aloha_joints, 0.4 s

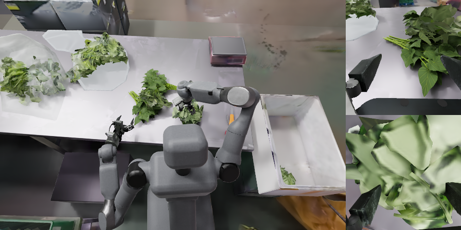R joints -107 -76 71 96 47 -24 -60, 468 -93 90, 9 -16 -98, 87 50 0, 87. L joints 97 -59 -71 -135 -40 34 23, 416 336 131, 92 -25 -29, -26 -96 -2, 88. Camera -182 50 1251, 47 -2 -88, -5 -100 -1
[1.701, -1.037, -1.246, -2.359, -0.696, 0.587, 0.408, 1.00, -1.874, -1.318, 1.244, 1.676, 0.821, -0.419, -1.055, 0.98]

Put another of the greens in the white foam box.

[1.701, -1.037, -1.246, -2.359, -0.696, 0.587, 0.408, 1.00, -1.885, -1.317, 1.247, 1.681, 0.818, -0.423, -1.045, 0.99]
